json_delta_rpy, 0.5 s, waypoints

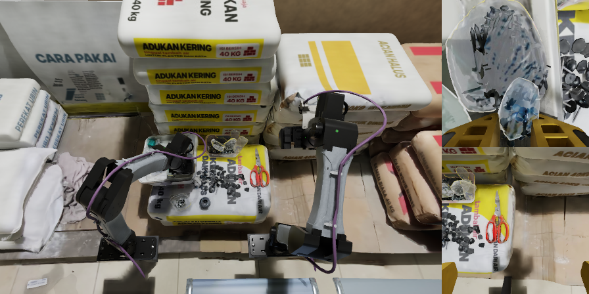R 273 -316 381, 47 -1 -88, 0 -100 2, 93. L 303 67 92, 21 -25 -95, -8 -97 23, 18. Camera -113 -43 1036, 48 -3 -88, -2 -100 2

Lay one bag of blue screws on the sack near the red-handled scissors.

{"right": {"position": {"x": 0.0, "y": 0.1, "z": 0.1}, "rotation": {"roll": 0.0, "pitch": 0.0, "yaw": 0.1}}, "left": {"position": {"x": 2.4, "y": 0.9, "z": 17.8}, "rotation": {"roll": -0.6, "pitch": -1.3, "yaw": -0.4}, "grip": 0.16}}
